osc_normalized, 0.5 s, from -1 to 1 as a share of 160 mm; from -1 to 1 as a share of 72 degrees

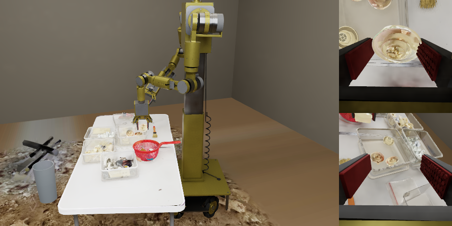R 350 -82 210, 46 70 -55, 89 -32 34, 67. L 350 171 122, -1 -25 -97, -100 -4 1, 58. Base. Camera 252 1982 884, -4 -94 -34, -100 4 0

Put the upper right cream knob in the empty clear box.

[0.000, 0.000, 0.000, 0.000, 0.000, 0.000, -0.67, 0.182, -0.128, 0.026, -0.028, 0.011, 0.090, -0.26, 0.000, 0.000, -0.002]
